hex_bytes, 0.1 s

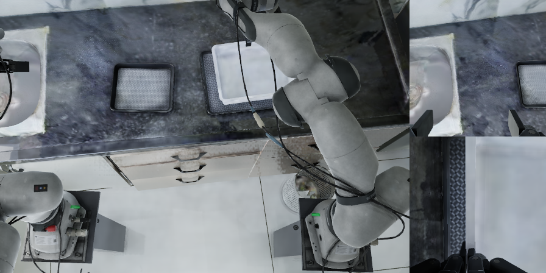R 177 1235 790, 4 97 -25, 13 -25 -96, 5. L -525 920 513, 3 87 49, 100 0 -5, 89. Camera 1326, 1 95 32, 100 -1 0

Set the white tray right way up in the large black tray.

8017F183680B804803FFF800800800800800800014
